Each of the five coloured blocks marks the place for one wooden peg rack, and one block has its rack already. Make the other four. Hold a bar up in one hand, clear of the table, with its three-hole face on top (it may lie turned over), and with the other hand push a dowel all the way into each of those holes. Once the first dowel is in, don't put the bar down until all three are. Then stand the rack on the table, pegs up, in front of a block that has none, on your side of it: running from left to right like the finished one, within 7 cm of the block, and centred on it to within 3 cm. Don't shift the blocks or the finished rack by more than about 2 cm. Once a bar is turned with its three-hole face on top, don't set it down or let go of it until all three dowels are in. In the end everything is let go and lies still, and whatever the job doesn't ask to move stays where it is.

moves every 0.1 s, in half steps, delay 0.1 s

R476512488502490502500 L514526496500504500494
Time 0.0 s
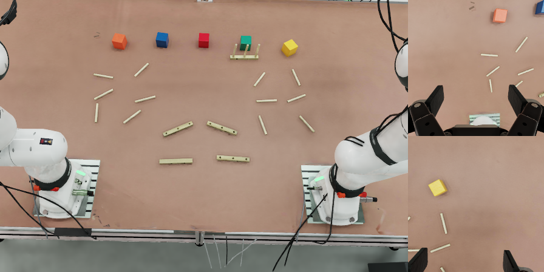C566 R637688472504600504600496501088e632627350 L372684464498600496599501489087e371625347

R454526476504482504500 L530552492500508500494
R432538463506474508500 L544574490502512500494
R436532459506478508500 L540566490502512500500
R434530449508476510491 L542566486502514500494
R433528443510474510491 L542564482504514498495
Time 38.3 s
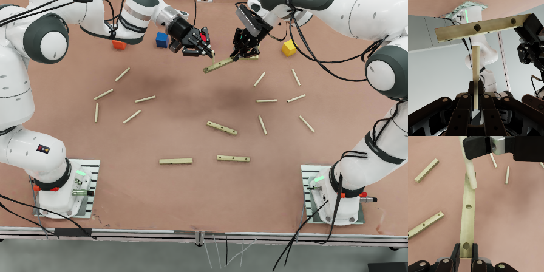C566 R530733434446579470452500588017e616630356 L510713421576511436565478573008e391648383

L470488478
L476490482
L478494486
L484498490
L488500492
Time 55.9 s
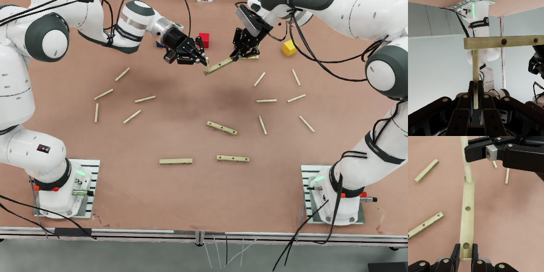C566 R530733434446579470452500588017e616630356 L506719418576502435565489576008e390649385

L498492512488504500492
L498490512490504500492
L496490510492504500492
L496490510492504500492
L496492512492504500492
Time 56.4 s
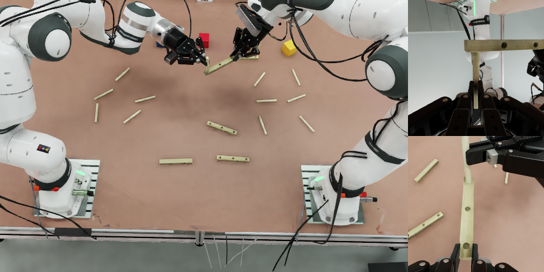C566 R530733434446579471452500588017e616630356 L506720419576500435565492576008e391651387

L496492512492504500492
L496492512492504500492
L496492512494504500492
L496490510494504500492
L496490510
L496490510
L496490510
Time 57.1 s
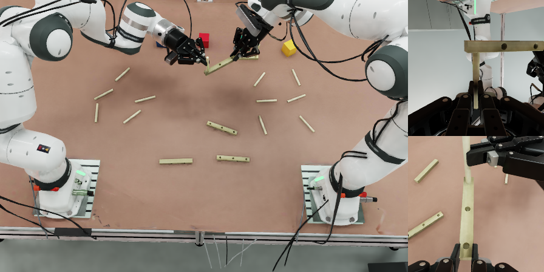C566 R530733434446579471452500588017e616630356 L506720419576498435565493576008e391652388

L496490510
L496490510
L496490508
R500504496 L496492506
R500506496 L498494504
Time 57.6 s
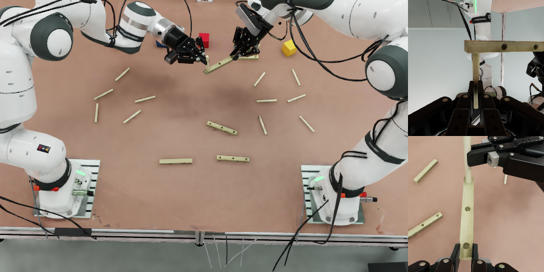C566 R530732434445579471452499588017e616630356 L506719420575497434566494575008e391653389

R500506494 L498496504
R500506494 L498496502
R500506494 L498496502
R500506494 L498498502
R500506494 L498498502
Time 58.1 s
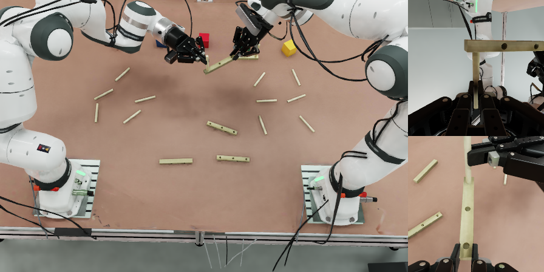C566 R530732434445579471452499588017e616630356 L506719420575497434566494575008e391653389

R500506494 L498498502
R500506494 L498498502
R500506494 L498498502
R500506496 L498498504
R500504496
R500502496
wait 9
L498504500502498494492
L494506498506498488492
L496508496506498488492
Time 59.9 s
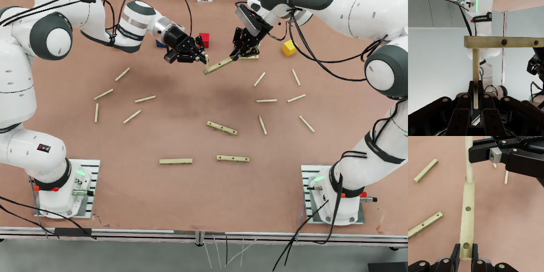C566 R530733434446579471452500588017e616631356 L505719420575497433566494575008e390653389

L496510494506498488492
R500500496 L498510494504498492492
L498508494504498492492
L498506494504498494492
L498504494504498494492
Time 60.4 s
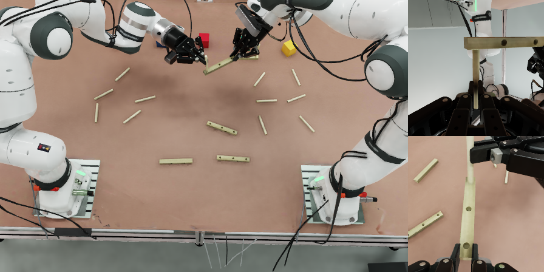C566 R530733434446579471452500588017e616631356 L505720420575496433566491575008e390654390

L498504494504498494492
L498504494504498494492
L498504494504498494492
L500504494504498494492
L500504494504498494492
L500502494
L500502496
L500502496
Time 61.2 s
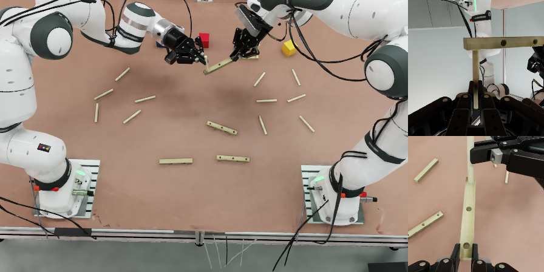C566 R530733434446579471452500588017e616631356 L505720420575495433566490575008e390654390

L500502496
L502502496500498498492
L504502496
L504502498
L506502498
L506502498
L506502498
L506502498
L506502498
L506502498
L506500498
L506500500
L506498500
L506498500
L506498500
L506498500
L506498500
L506498500
L506498500500498502516
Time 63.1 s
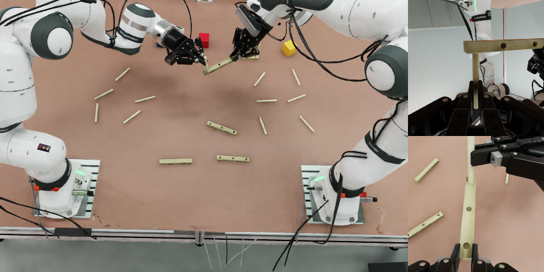C566 R530733434446579470452500588017e616630356 L505721419574495433566489574008e390655390

L506498500500498502516
L506498500500498502516
L504498498500500502508
L500496498
L498498498
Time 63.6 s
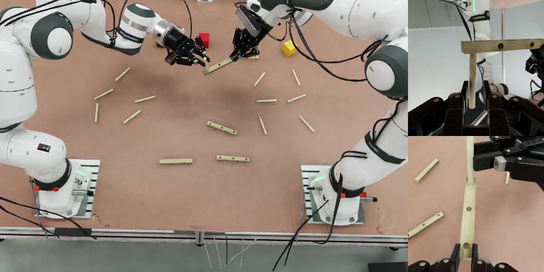C566 R530733433446579470452500588017e616630356 L505721420575495434565489575024e390655390

L476498518
L454500538
L454498538
L434498541
L422498541
L414500539500508500500
L406510533508514500500
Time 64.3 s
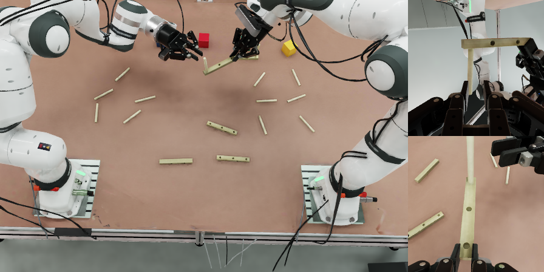C566 R530733433446579470452500588017e616630356 L498721427577495437562490578024e387655391

L402518525514520500500
L410528511524530498500
L422536501532534498500
L434542493538540496500
L444544487540542496500
